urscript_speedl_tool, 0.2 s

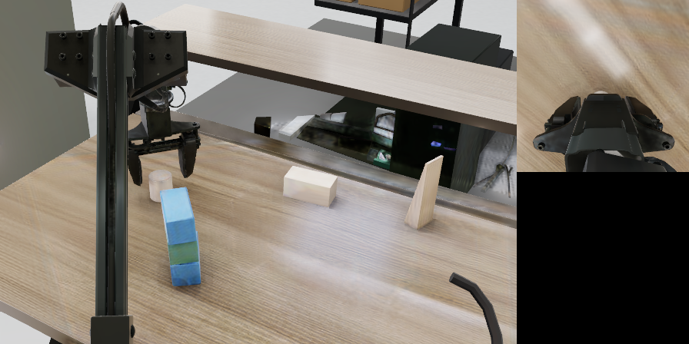R -121 464 766, 0 100 1, 95 -1 32, 52. Camera 502, 0 52 85, 100 0 0

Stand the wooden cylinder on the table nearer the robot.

speedl(in_tool([0.003, -0.005, 0.029, 0.00, 0.00, 0.00]), a=5)
rq_move(0)
